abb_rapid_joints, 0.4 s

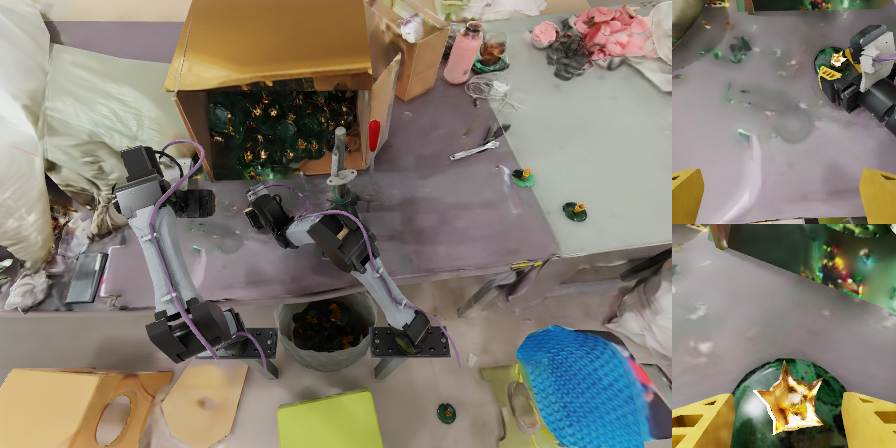R joints 50 137 83 25 13 7, 422 212 28, 72 50 -48, 57 -82 0, 51. L joints 24 72 84 -73 12 21, 269 312 285, 52 0 -85, 1 -100 0, 75. Camera -192 -19 1002, 49 -2 -87, -1 -100 1
T_ROB_R: MoveAbsJ [49.8,137.3,83.0,24.6,13.4,7.2], vmax, fine, tool0;
T_ROB_R: g_MoveTo 50.6;
T_ROB_L: MoveAbsJ [24.4,72.3,84.1,-73.0,12.2,20.8], vmax, fine, tool0;
T_ROB_L: g_MoveTo 75.4;

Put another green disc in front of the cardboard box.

T_ROB_R: MoveAbsJ [52.7,120.8,65.1,25.0,18.4,10.4], vmax, fine, tool0;
T_ROB_R: g_MoveTo 51.9;
T_ROB_L: g_MoveTo 75.3;
